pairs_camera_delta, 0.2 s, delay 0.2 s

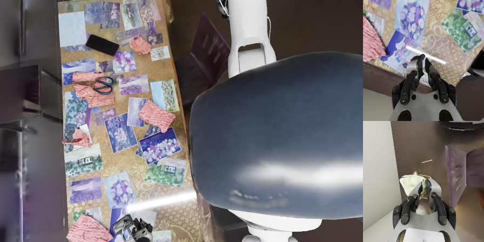R 261 -483 937, 61 32 72, -78 36 50, 9. L -167 412 803, -27 -19 94, 82 -57 12, 0. Camera 1002, 0 -20 -98

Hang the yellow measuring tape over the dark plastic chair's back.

R: position x=-15 y=+22 z=+53 rotation rx=-4.6 ry=-0.3 rz=-2.6 grip=-9 | L: position x=+0 y=+0 z=+0 rotation rx=+0.0 ry=-0.1 rz=+0.0
